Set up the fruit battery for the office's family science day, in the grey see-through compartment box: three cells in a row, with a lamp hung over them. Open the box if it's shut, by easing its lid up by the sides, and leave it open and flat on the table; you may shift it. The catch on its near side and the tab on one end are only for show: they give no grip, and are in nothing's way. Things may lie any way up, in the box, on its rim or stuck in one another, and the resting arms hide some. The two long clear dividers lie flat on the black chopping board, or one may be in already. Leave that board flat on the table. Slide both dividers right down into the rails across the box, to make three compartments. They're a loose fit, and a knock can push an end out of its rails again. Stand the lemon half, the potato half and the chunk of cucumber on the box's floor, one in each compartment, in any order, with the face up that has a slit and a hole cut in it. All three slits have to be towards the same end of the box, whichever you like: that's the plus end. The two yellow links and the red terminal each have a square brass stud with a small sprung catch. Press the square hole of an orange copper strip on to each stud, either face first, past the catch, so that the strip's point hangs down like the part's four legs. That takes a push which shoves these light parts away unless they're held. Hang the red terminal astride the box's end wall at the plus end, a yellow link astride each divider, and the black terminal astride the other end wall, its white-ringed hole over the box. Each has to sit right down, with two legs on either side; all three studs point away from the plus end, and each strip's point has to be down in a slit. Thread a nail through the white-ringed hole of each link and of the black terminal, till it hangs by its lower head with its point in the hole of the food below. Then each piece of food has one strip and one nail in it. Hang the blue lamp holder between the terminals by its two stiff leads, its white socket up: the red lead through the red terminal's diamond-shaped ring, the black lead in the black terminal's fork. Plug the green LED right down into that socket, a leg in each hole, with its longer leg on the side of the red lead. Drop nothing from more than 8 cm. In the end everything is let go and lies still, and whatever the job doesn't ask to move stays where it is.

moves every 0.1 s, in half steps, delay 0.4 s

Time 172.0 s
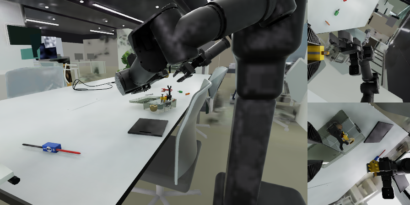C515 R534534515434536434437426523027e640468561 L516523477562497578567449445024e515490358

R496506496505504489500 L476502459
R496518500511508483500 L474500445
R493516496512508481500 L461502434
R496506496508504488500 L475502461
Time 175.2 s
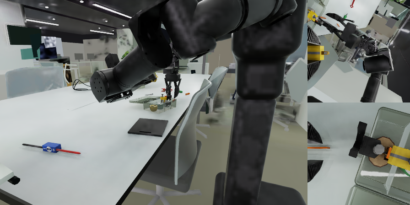C515 R529564514500600501408499540027e589473553 L500523445562497579567449446024e520486345

hold
R500514500
R500526500
R503526499
R494516504
R486508506
R489504504
R503490499
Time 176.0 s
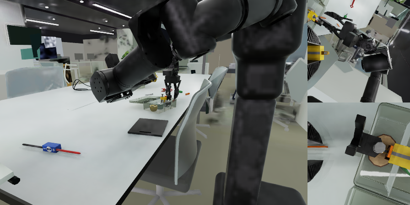C515 R529567514500600501409499541027e588475553 L500523445562497579567449446024e520486345

R512478493
R509484495
R501492498
hold
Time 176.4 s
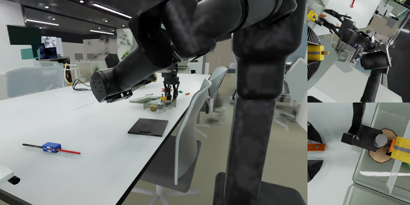C515 R528568515500600501409500540027e588475552 L500523445562497579567449446024e520486345

hold
hold
hold
R500504500
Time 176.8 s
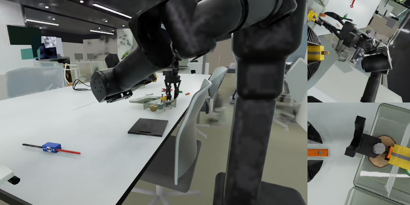C515 R529566514500600501408499540027e588475553 L500523445562497579567449446024e520486345

R500510500
R500514500
R497514501
R498514499
R500514500
R500514500
R500512500
R501510498
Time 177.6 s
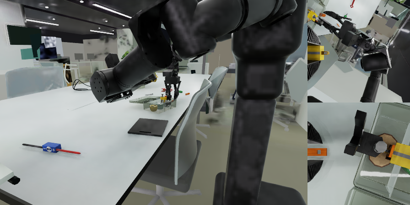C515 R529568514500600501409499541027e588475553 L500523445562497579567449446024e520486345

R501510498
R498510499
R500500500
R500500500
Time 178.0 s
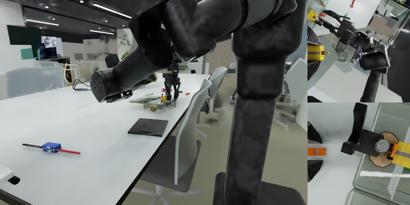C515 R529570514500600501409499541027e588476553 L500523445562497579567449446024e520486345

hold
hold
hold
R500500500500500500489
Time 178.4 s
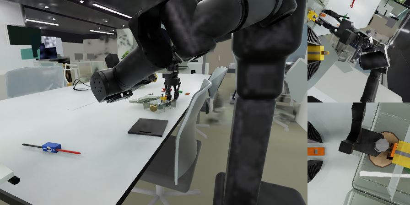C515 R529570514500600501409499541028e588477553 L500523445562497579567449446024e520486345

R500500500500500500489
R500500500500500500480
R499500502500500500485
R499502502500500500491
R499500502500500500493
R500498500500500500493
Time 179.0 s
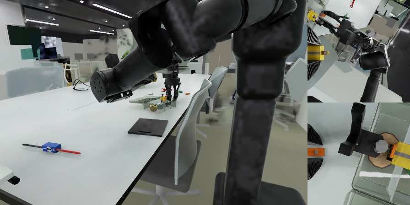C515 R529570514500600501409500540019e588476553 L500523445562497579567449446024e520486345

R500498500500500500493
hold
hold
hold
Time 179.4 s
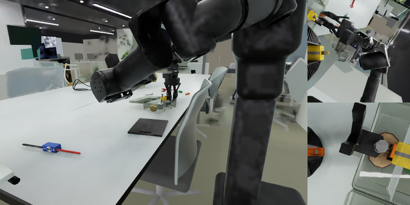C515 R529570514500600501409500540014e589476553 L500523445562497579567449446024e519486345

hold
R505470507499500502490 L495512497493502510490
R509442513496500503490 L489524495486502520490
R503446513 L486520497488500516490
R501444507488500505490 L489518495488500514490
R504434506480500508490 L489522495487500518490
R498424513481500511490 L487522494488500521490
R490428493481498511490 L489522495488500519490
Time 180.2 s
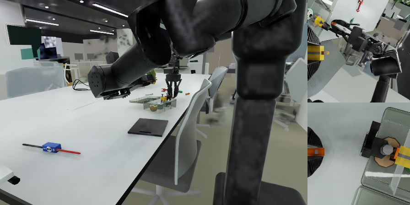C515 R530564516500600500409500541014e591473555 L499525445563506578570452447024e519485345

R480432477481500511490 L489522495487500518490
R477434471482500509490 L489522495487500518490
R470446461482498509490 L489520495487500518490
R463458453481500511490 L489522495487500518490
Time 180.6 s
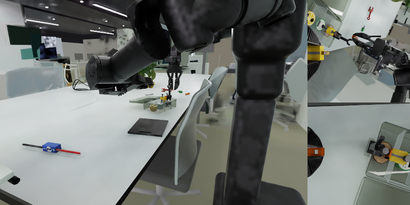C515 R531550517495599487409500540014e602467560 L496530444561522576576458451024e518482345

R461464447479500510490e487520496 L489520495487500518490
R461474443479498510490e481528493 L489522495487500518490
R459484438480500508490 L489522495486500520490
R459488438480500508490 L490522493486500520490
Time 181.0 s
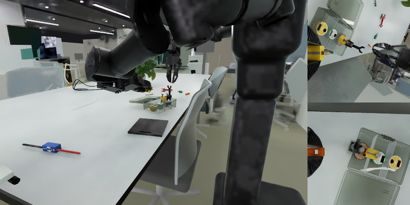C515 R526538510489596474408500540014e604465561 L494535443557537573582464455024e518480344

R474492463488500505490 L496510496493500510490
R476500463488500505490 L496512496493500510490
R466502447483500507490 L490522493489500517490
R462502437479498507490 L489522495488500519490
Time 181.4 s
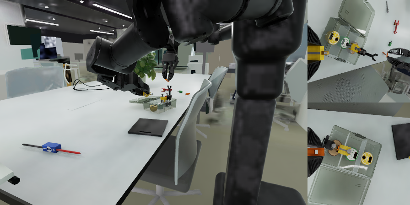C515 R518533498483590460408500540014e601469559 L491540442550552569586472458024e518477343

R476502463487500505490 L496512496493500510490
R476508463489500504490 L496512496491500509490
R466510447483500507490 L490520493488500516490
R463512435480500508490e478554476 L489520495487502518490
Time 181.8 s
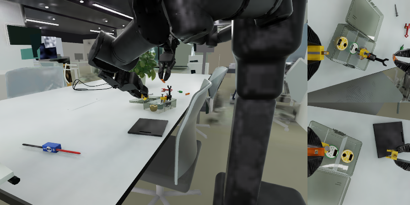C515 R512532488478584451408499539014e597473557 L489543441544562565589478460024e518476343

R477510464489500504490e488538483 L496512496493500510490
R477512462487500505490 L495514497492500512490e504506497
R466518452483500507490 L491522496488500516490
R466528438479500505490 L492520498489500517490
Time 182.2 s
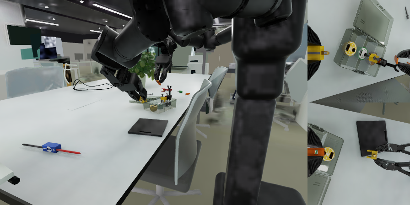C515 R506534479475578442408499539014e593479554 L487547440538571560591484461024e518475342

R479518465487500503490 L496512498493502510490
R480522468488500505490 L497512496492502512490
R468528455485500508490 L491520496489500517490
R473538446482500505490 L493520496488500516490
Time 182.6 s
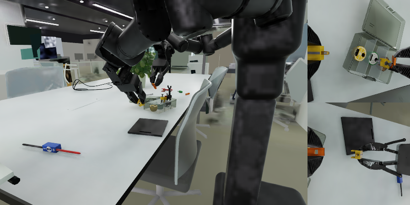C515 R500536469472570434408499539014e590486550 L485550440530579554592491462024e518475342

R480528468487500503490e495540473 L497512496491500509490
R485526477492500503490e499534475 L502504501
R485522477492502503490
R487524476492502503490
